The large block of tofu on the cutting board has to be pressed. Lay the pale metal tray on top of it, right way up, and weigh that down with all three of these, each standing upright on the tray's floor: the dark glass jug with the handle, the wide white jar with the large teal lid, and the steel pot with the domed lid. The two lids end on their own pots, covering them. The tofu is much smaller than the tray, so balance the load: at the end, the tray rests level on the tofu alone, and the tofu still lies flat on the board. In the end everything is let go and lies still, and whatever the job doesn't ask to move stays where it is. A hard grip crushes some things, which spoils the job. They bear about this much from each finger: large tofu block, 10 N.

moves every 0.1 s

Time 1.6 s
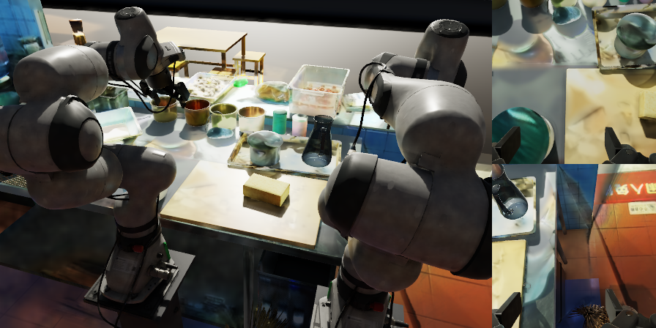C533 R609626479513587547595502469089e550579339 L438630532514590542595500469089e411577385

R496504513499499500500 L509507510498505501486
R493507525 L518514520496511503486
R493508526 L519514521496511503488
R491511535498498501500 L524516528495514503500
R490512540497498501500 L527516533494516504500
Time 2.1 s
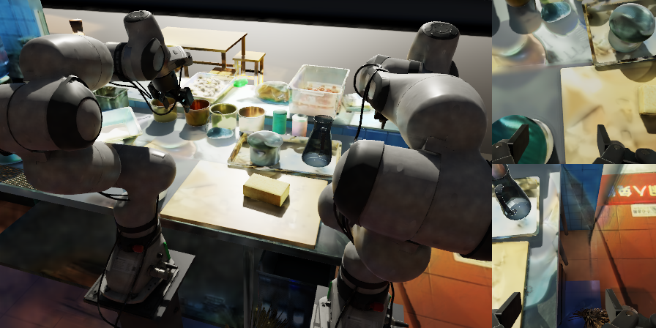C533 R606629485512587547596502472089e554574343 L442636536514591538591502460075e410569394

R490510543497499501500 L527515534494516504500
R490510547496499501500 L529518537494517504500
R490510550496499501500 L530519539493518504500
R491509548496499502500 L528518538494517504500
R491510550497499502500 L529519539493518504500
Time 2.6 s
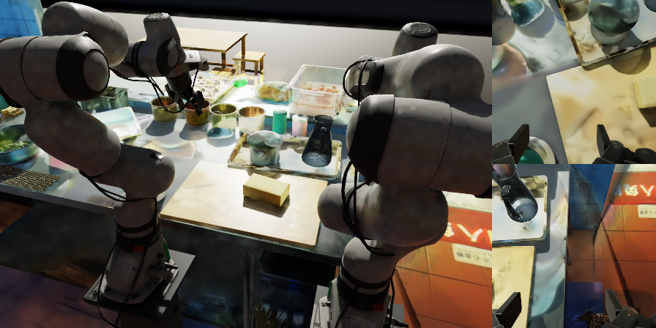C533 R602633498511589545597501475089e559563356 L452643546516595528581504442075e410557414

R491510551497498502500 L530519540493518504500
R491509549497499501500 L529518538494517504500
R490510550497499501500 L530519540494518503500
R489511552497499501500 L532520540494518502500
R489510550497499501500 L530518538495517501500
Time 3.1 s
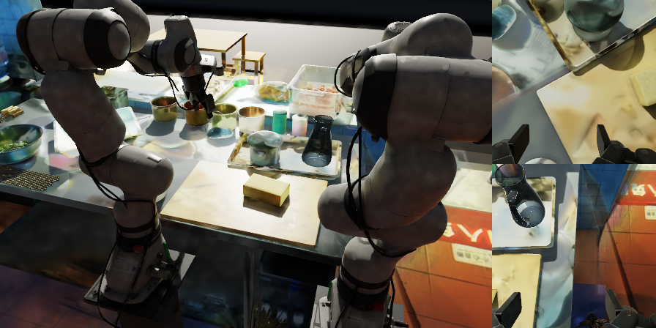C533 R599637511509590542598500478089e564555371 L460650556515597519568504427075e415550435

R489511551497499501500 L531520539495518500500
R489511553497498502500 L531521539496519499500
R490510550498499502500 L529519536496518499500
R489511552498499502500 L529520535497518497500
R489512554498499501500 L529521535497519495500
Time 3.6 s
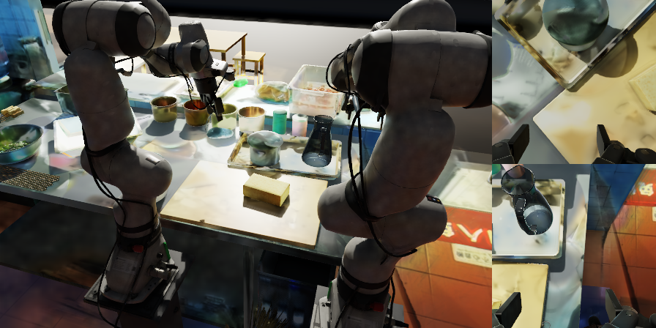C533 R594642528507592539598500482089e567550390 L471659569519598510549500413075e424550456

R489511550498499501500 L526518531497518495500
R488511552498498501500 L525519531498518494500
R488512553498498501500 L525518529498518492500
R489510550 L523516525498517492500
R488511552498499502500 L522516524498517490500
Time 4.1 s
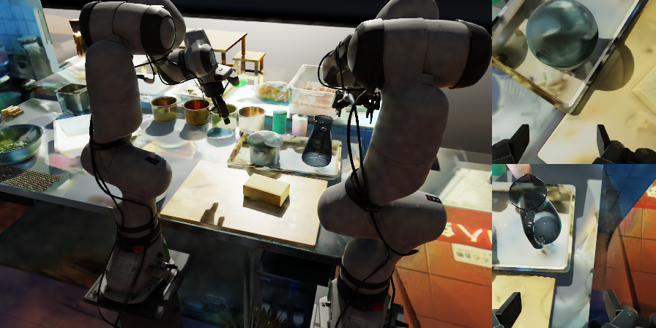C533 R590646541506593537599499485089e569550405 L478666578527596505531496405075e431553469

R488512554498499502500 L521516523499517489500
R489510550498499502500 L518513521499515489500
R488512551497499502500 L518514521499515488500
R487512551497499501500 L520514521499516487500
R488511547496499501500 L520512520499515488500
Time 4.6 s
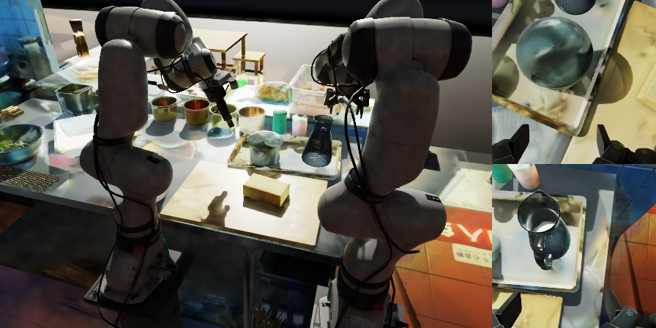C533 R586651558505593535599499489089e571553423 L484674585540592498511493401075e436559481

R487511548496499501500 L520514521500515487500
R488512549496499501500 L522514522500516486500
R490510546496499501500 L520513521500515487500
R489511547496499501500 L521514522500515487500
R489512549496499501500 L522514523500516486500
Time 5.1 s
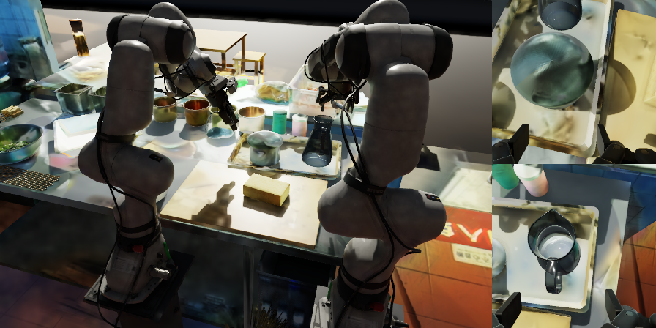C533 R582655571503594533600500491089e571558436 L489679590550586491494493400075e438565491

R490511546496499500500 L521512522500514486500
R490514548496499500500 L521514523500515486500
R491516546496499500500 L520513523500515486500
R492516543496499500500 L520512522500514487500
R495511534497499500500 L516508518500510490500
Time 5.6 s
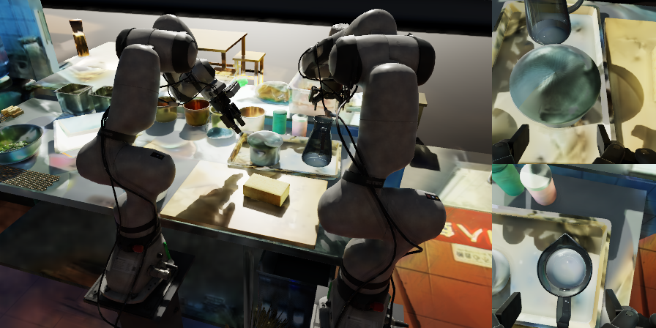C533 R577661586501596530600501494089e572568451 L495686596560578481475496403075e438576504

R498513526 L514506516500508491500
R501513520 L513503514500508491500
R501513515 L512501512499507491500
R501512512 L511500512499507492500
R501510511 L509500511500506493500
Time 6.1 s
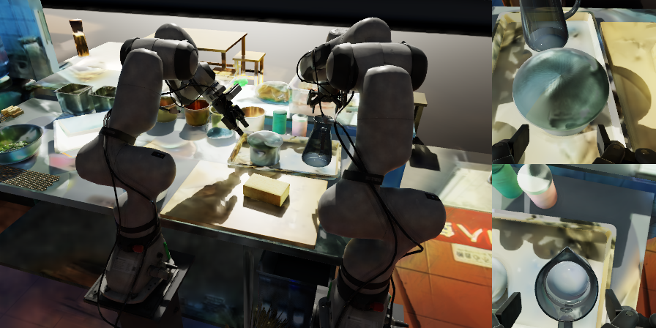C533 R577666591500596529600501494089e572573457 L498689599563574476467498406075e437584510

R501508510 L509500510500505494500
R501507510 L508500508500505494500
R501506510 L508499507499504494500
R501507510 L508499507499504494500
R501504510 L506498506500503495500
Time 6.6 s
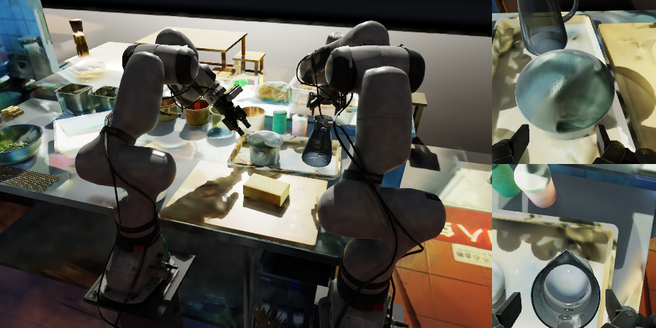C533 R577669593500596528600501494089e572575459 L500691601565571473463499407075e437588513

R501502509 L505497505500503496500
R501500508 L504495503500502496500
R501499507 L504494502499501497500
R500498506 L503494502499501497500
R500499505 L503494502499501497500
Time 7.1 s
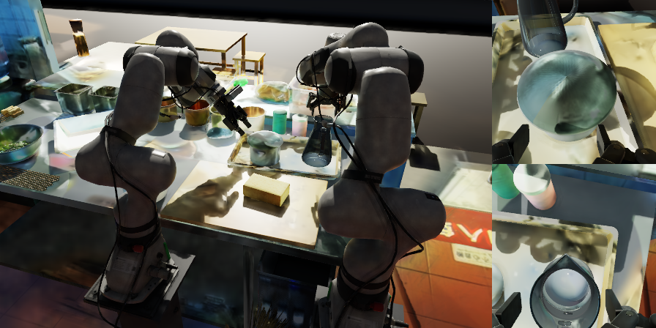C533 R577670594501596528600501495089e572576460 L500691602565570472461500408075e437590514

R500500503 L503496502
L502498502
hold
hold
R500499498
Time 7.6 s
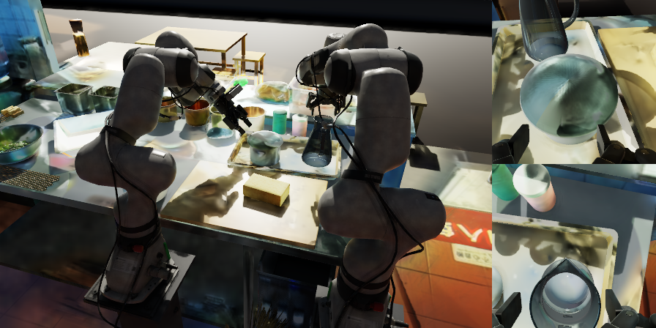C533 R577670595501596528600500495089e572577461 L501690603567569472461500408075e436591515

R500499498
R500499498
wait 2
R500507498 L499514498
R500515497 L499529497
R500521497 L501543496
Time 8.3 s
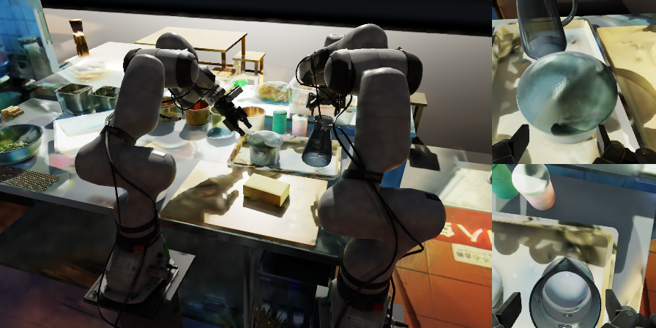C533 R577671595501596527600500494089e572578461 L501693602567569471460499408075e437593516

R500525497 L503552497
R501522499 L505546499
R501515501 L511540499
R501508502 L516533499502498501500
R501504502 L518521499502498501500
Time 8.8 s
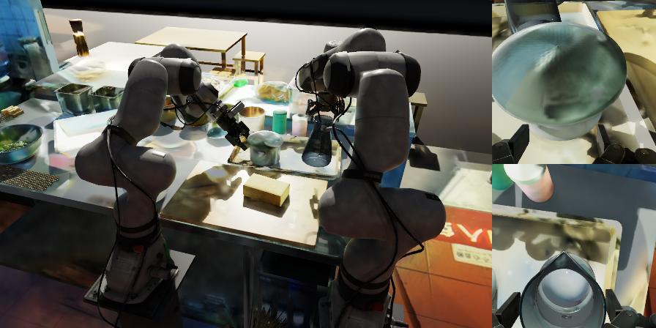C533 R577678594501597526600500494089e572580463 L504709599567568470460499408075e438599519

R501502502 L518513499502498501500
R501501502 L520507498502498502500
L521504496502499502500
R501502500501500500460 L525503492
R501502499500500500460 L527503490
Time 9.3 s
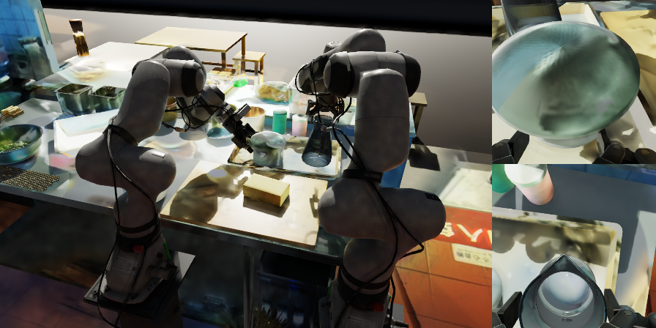C533 R577678595501596527600500494087e572580463 L510710598567568470460500409075e440601519

R501500499500500500460 L528504489501498502500
R500499499500500500460 L528504487501497503500
R500499499500500500460 L527504487500497503500
R500498499500500500460 L527504486500497503500
R500489499 L526503486499497503500
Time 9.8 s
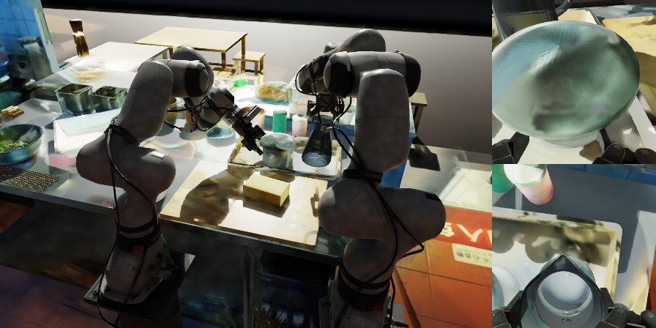C533 R577678594501596527600500494080e572580463 L521711594568567470459502409075e444601518

R500480499 L526502486499497503500
R502474507 L525502486500496503500
R503468515 L525502486500496503500
R505467525 L524502486500496504500
R507469533 L520501487499497504500
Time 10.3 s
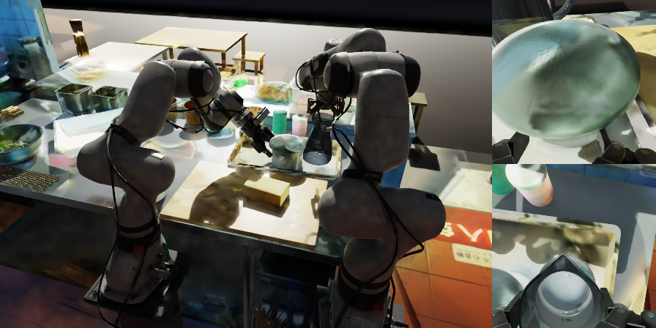C533 R578676595501596527600500494080e572580463 L530711591568567471459502409075e447601517

R507474535 L516501489500497504500
R507480534 L512500491500497503500
R506484531 L509501492500497503500
R504484528 L507501493500497503500
R504483525 L506501493499497504500
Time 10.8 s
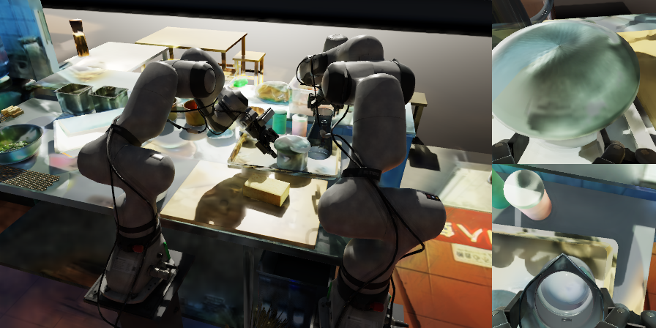C533 R579674603501596527600500493080e573587468 L535711589568567470459502409075e449600516

R503481522 L505501493499497504500
R502480517 L507501493500497504500
R502480513 L508501492500497503500
R501480510 L510501492500497503500
R501480508 L507501493500497503500
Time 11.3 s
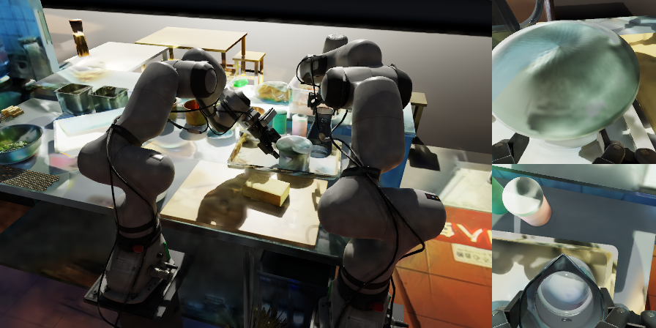C533 R580674606501596527600501493080e573591471 L537711588568567470459501409075e450600516

R501480507 L505502494500497504500
R501480508 L502502495500497504500
R500482508 L501502495500497503500
R500486507 L501502495500497503500
R500492505 L501502496500497503500
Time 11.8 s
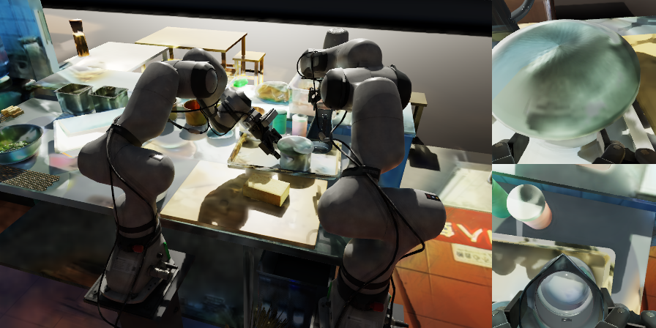C533 R580669608501596527600500494080e573592471 L538711587568568471459501409075e451600515

R499498502 L500501496500497503500
R499502501 L500499496500498502500
R499503500 L499498497
L498498498
L498498499
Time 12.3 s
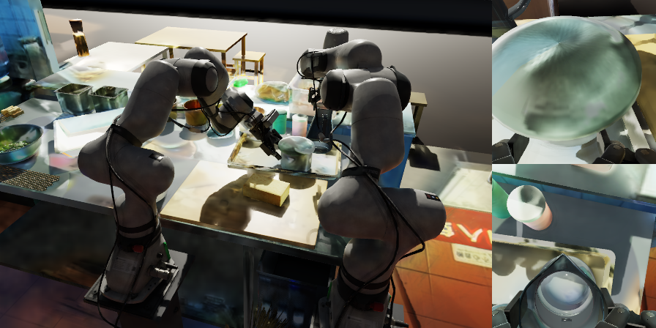C533 R580670608501596527600500495080e573593472 L539712586567569473462500408075e451599514

R499498500 L498499500
R499497500
R499498500
hold
hold
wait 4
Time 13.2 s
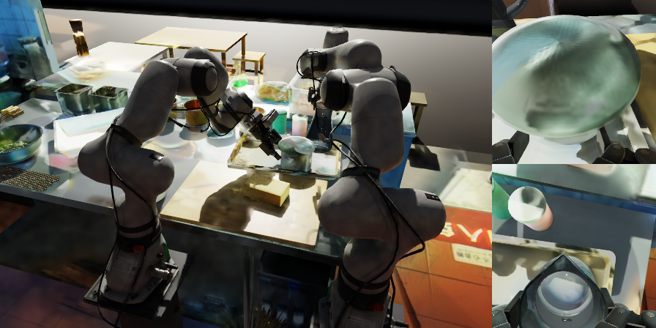C533 R580670609501596527600500495080e573593472 L538712586567569473462500408075e451598514

hold
R500507500 L491493504
R500515500 L482488508
R500521501 L472482513499498501500
R500525501 L465479516498496502500
R500524502 L468482514495490505500
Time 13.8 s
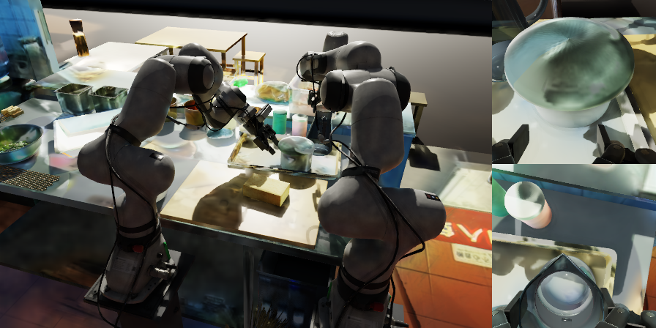C533 R580673608501596526600500494080e573594472 L531707591568569474465499406075e448596514

R500521503 L474487510492485508500
R500515503 L480491507490482510500
R500509502 L484493506489481510500
R500505502 L485494508490479511500
R499503502 L484495510491478512500
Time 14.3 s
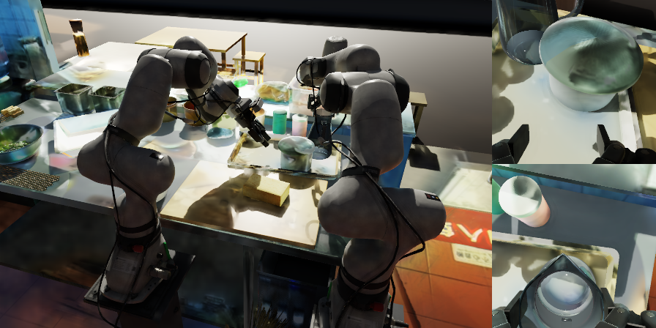C533 R580677608501596526600500494080e573595473 L523702595566572479486484402075e446591512

R499503502 L484496510491478512460
R499504502 L484495510491478512460
R500504501501500500514 L484495511491478511460
R500503500501500500510 L483496511491478512463
R500488500500500500510 L483496511491478512472
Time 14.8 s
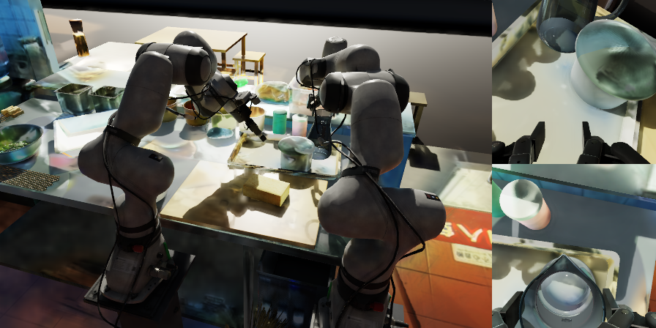C533 R580677610501596529600500495087e573595473 L517698600562577486515471405039e447587509

R500474498499500500505 L483496511491478512481
R503466492 L483498510491480512490
R505463486495501502500 L483499509492482512500
R507470484494501502500 L485501508494485511500
R517487475492501505500 L486503508494486511500
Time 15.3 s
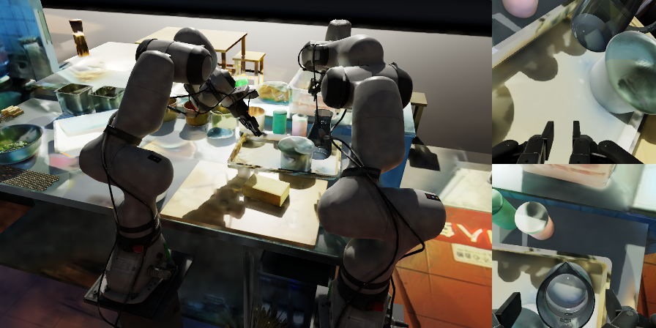C533 R581661610501595531600501494089e573591471 L512696603558581490538463415025e448585507

R527504468491502507500 L486505508495486510500
R535517463490502509500 L486506509495487510500
R538523458489502510500 L485507511495487510500
R535524455488502511500 L485508512495486510500
R531522454489501512500 L485509513495486510500
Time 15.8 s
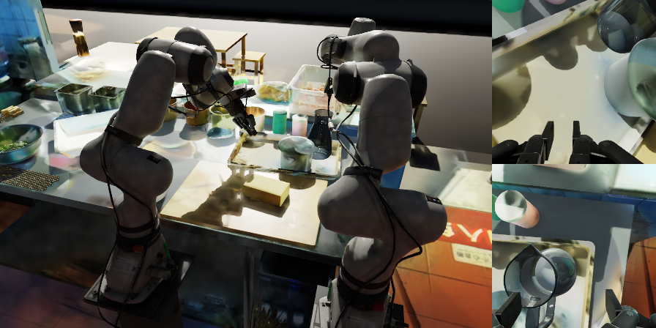C533 R596661601493597525599510489089e581587467 L506696606552585492556459428025e449584507

R527523454489501512500 L485511514495486510500
R525525454489501512500 L485513515495487511500
R524526454489501512500 L486515516495487510500
R516536459489501512460 L486518518494487510500
R509544463490501512460 L486520518494487510500
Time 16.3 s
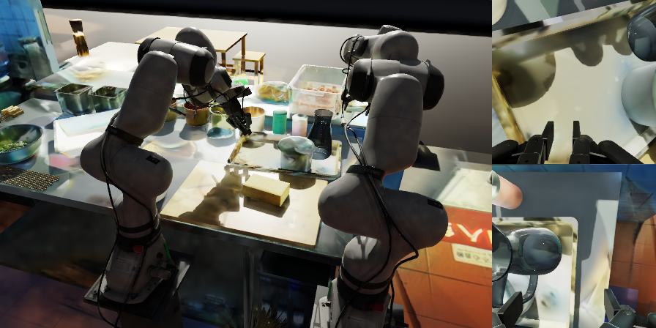C533 R608667590482597517596521484081e588586465 L500698609547588494571459443025e449585507

R502549468491501511460 L486521518494488510500
R493554477492500509460 L486521517493488510500
R486558485493500507460 L486520517493488510500
R482559492494500506470 L486519517493488510500
R480560497496500505480 L487519517493488510500
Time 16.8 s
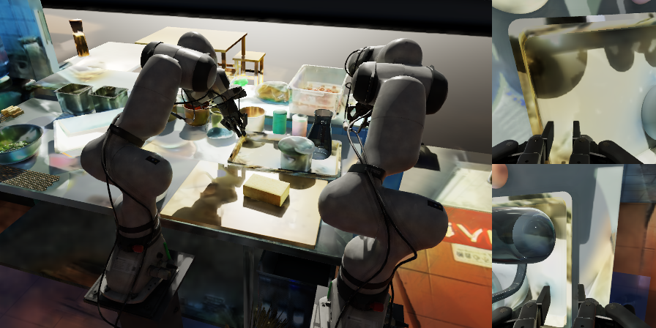C533 R607682584474596511594528481029e591589466 L494702613541591493583460461025e451589509

R481559499497500505490 L488519516494489510500
R482556499497500504500 L489518515495490509500
R485546498497500504500 L492517513496493508500
R487540498497500503500 L494515511497495507500
R488534499498500503500 L496513509498497506500
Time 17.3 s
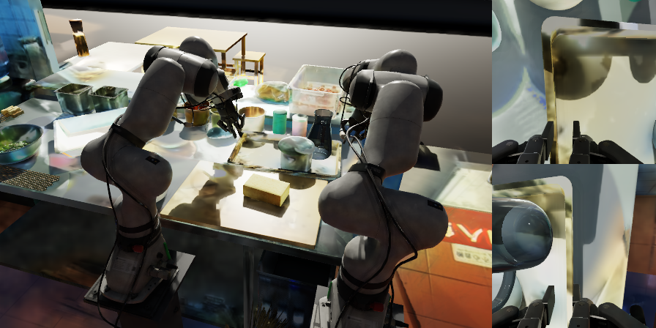C533 R602697584471595509593530480024e591595469 L490705616536593493589463474025e451593512

R489530500498500503500 L497511508498498506500
R490528500498500502500 L498510507498499505500
R491526499 L498510507499499505500
R492525500 L498510507499500505500
R492524500498500502500 L498511506499500505500
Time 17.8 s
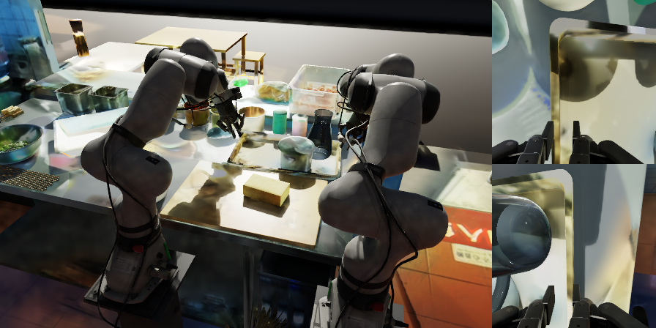C533 R600702585470595509593531480024e591597470 L489705616535593492590464478025e451595512

R492524499498500503500 L498510506499500505500
R492524500498500503500 L498510506499500505500
R494522500 L498510506500500504500
R495519500 L499510506500501504500
R495516500 L499510505500501504500
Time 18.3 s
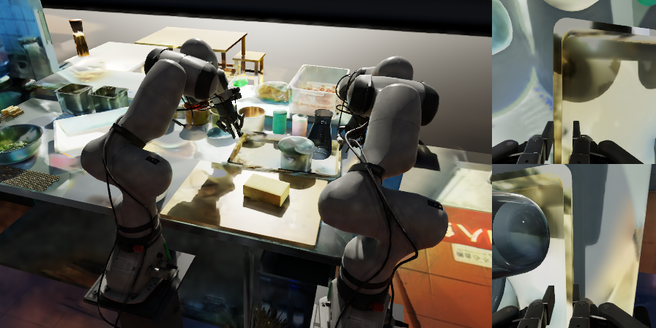C533 R600705585470595508593531479024e591599471 L489705617535593492591464479025e451596513

R495514500 L500509505500501504500
R495514500 L500509505500501504500
R495514500 L501508505500501503500
R496513499 L501506503
R498510499 L502503502
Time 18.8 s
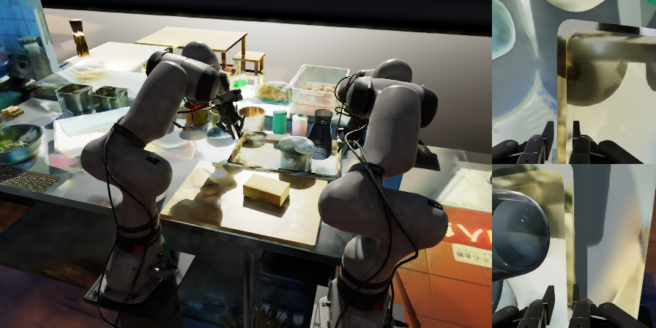C533 R598708585468595507592532479024e592600472 L488708618531595491592468478025e452598514

R500504500
hold
R502497500 L500498499
R501497498 L499498499
R500498497 L499499499
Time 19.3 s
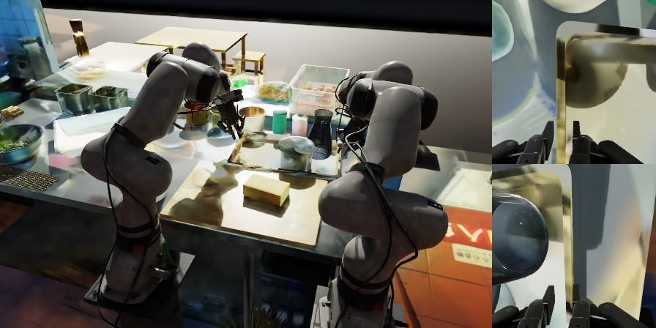C533 R599708586468594508592533479024e592602472 L489708618531595491592468478025e452599514

R499499496 L499499499
R499499496 L499499499
R500499496 L500499498
R500499496 L500498498
R501499497 L500498498
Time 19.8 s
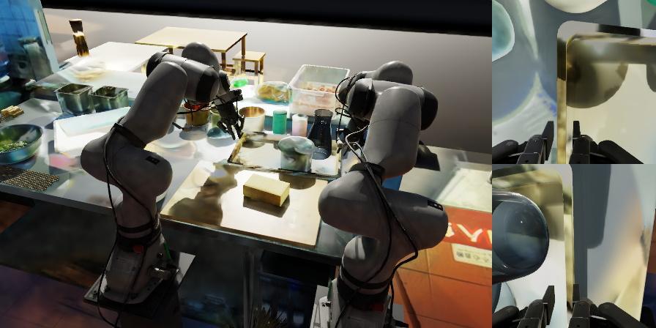C533 R598708585467594508592533479024e592602472 L489708618531595491592467479025e452599514

R501499497 L500498498
R501499498 L500498499
R501499498 L500498499
R501499498 L500498499
R500499498 L499499498
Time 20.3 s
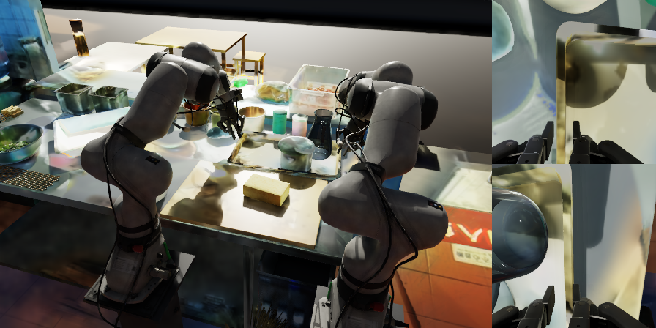C533 R598708585468594507592533479024e592602472 L489708618532595491592467478025e452599514

hold
L499500498
L499501498
hold
hold
hold
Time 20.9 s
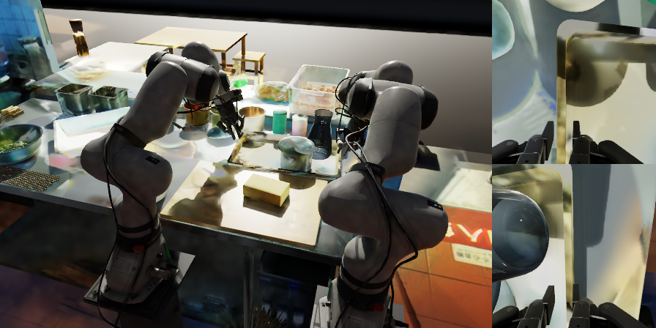C533 R598708585468594507592533479024e592601472 L489708618532594491592467479025e452598514

hold
hold
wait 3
R500507501 L502507500
R498514501500501499500 L505514499
R496520502 L506519499
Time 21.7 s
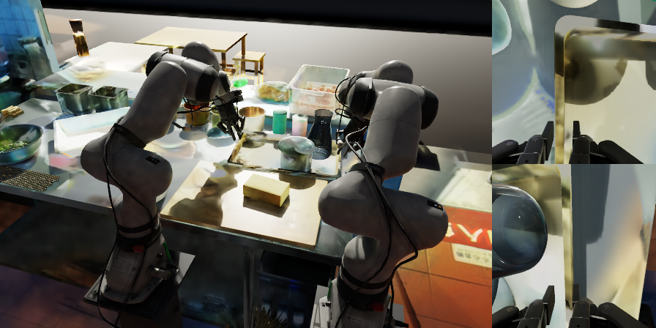C533 R598709583468594506592533479024e592601472 L489709617532594490592467479025e452598514

R494524504 L507524501
R494526507 L507526504
R493527509 L506527506
R494522510 L504522508
R496516511 L503516509
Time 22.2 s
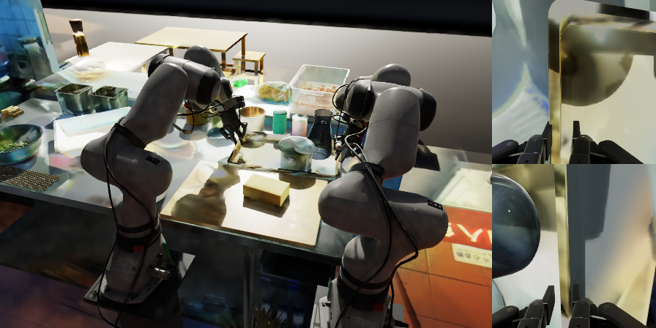C533 R596715582468594505592533479024e592603473 L491715614532594489592467479025e453600514

R498511511 L502511510
R499508511 L502508511
R500507511 L502507511
R500507511 L502506509
R499507510502501499476 L502506507502501500476
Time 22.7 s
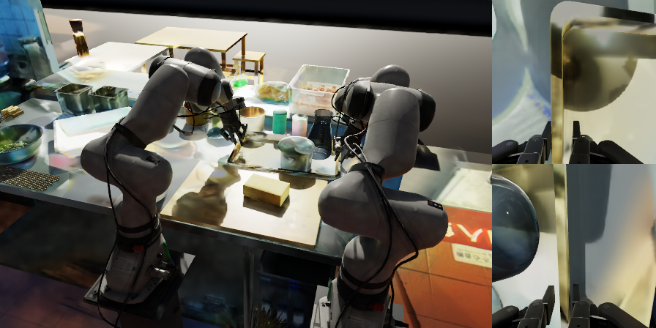C533 R596716583468595506592532479023e591604473 L491717616531595491592468478023e453602515

R499506508501501499476 L502504505501500500476
R500504506501501500479 L501502503501500499479
R501501504500501500490 L501499502500500499489
R504501502500501500495 L500498501500500499495
R504501501500501500495 L500498501500500499495
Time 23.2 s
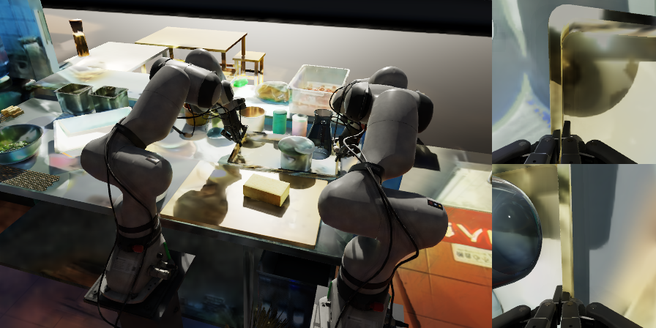C533 R595717585469595507592532479005e591605474 L492718617531595491592468478006e453603515

R503494501500500500495 L500491500500500499495
R503487501 L500484500
R503476501 L500473500
R503465501 L500462500
R503456501 L500453500
R503447500 L499445498
R502450497 L498451495
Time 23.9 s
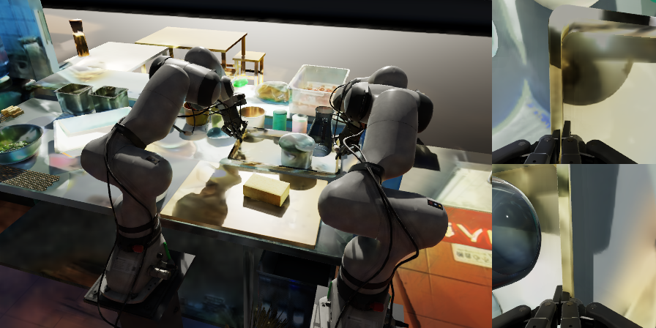C533 R595715586469595508592532478005e591605474 L492713619531595493592468477006e453602515

R502455494 L498460492
R501461493 L497470490
R501466491 L497477489497499501494
R501469491 L497479489497499501494
R501470493 L497479490497499501494
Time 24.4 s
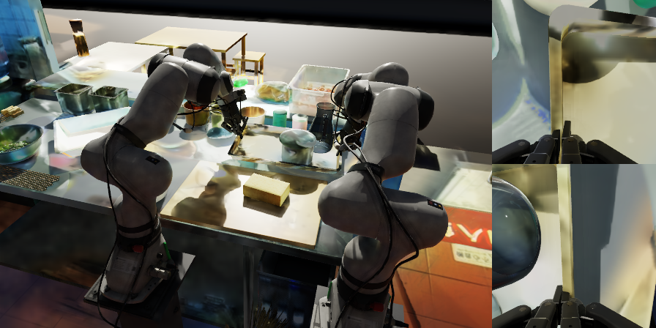C533 R596711586469595507592532478005e591603473 L493708619533594492591467477006e453600514

R500472495 L496480492
R499478497 L495485494
R499485498 L495492496
R500493499 L496499497
L497505498
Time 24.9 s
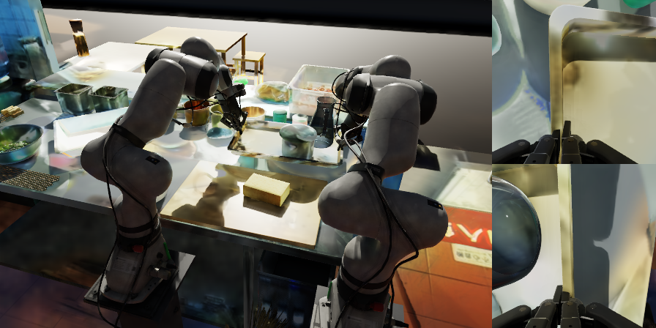C533 R595703584469595506592531478005e590598471 L492702617533594491591466477006e452595512

R501503502 L498507500
R502503504 L498506502
R503501506 L499504504
R503500507 L500502505
R503500507 L500502505
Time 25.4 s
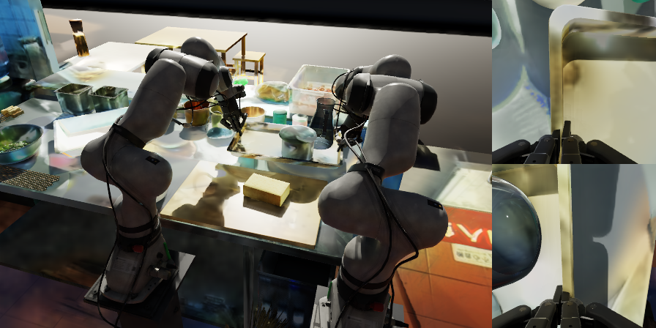C533 R595704583469595505592531478005e590598471 L492703616532594490592467478006e452595512

R503500507 L499502505
R502500507 L499502506
R502501506 L499502505
R502501504 L499502505
R501502503 L499502504
